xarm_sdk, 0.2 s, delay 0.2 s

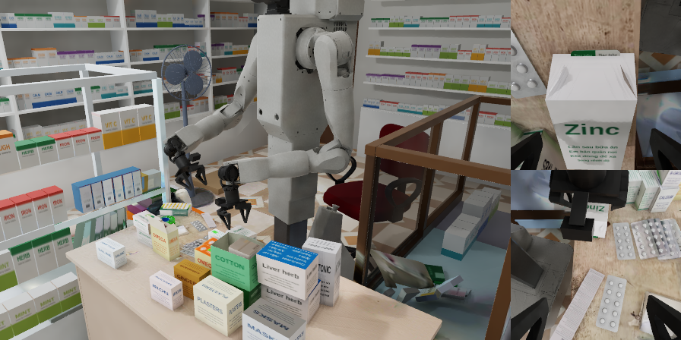R 423 -111 175, -22 73 -64, 96 28 0, 81. L 352 98 63, -3 26 -97, -99 -15 -1, 85. Base. Head 0 66. Camera 1056 1335 813, -51 -79 -34, -84 54 0
right.set_servo_cartesian([422.7, -110.8, 174.6, -179.6, -49.9, 105.8])
right.set_gripper_position(764)
left.set_servo_cartesian([352.0, 98.0, 62.9, -179.5, 15.1, -81.3])
left.set_gripper_position(800)
base.move(0.0, 0.0, 0.0)
head.move(0.0, 66.2)

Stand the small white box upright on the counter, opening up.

right.set_servo_cartesian([423.0, -111.1, 174.8, -179.7, -49.9, 105.8])
right.set_gripper_position(775)
left.set_servo_cartesian([351.9, 92.8, 48.2, -179.0, 18.4, -81.4])
left.set_gripper_position(812)
